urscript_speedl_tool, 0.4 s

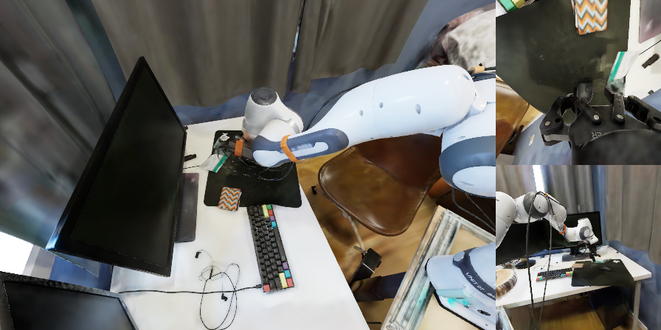R 2 641 543, -12 97 22, -92 -19 33, 64. Camera 746, 0 79 61, 100 0 0

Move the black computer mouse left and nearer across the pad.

speedl(in_tool([-0.111, -0.014, 0.056, 0.12, -0.08, 0.09]), a=5)
rq_move(1)
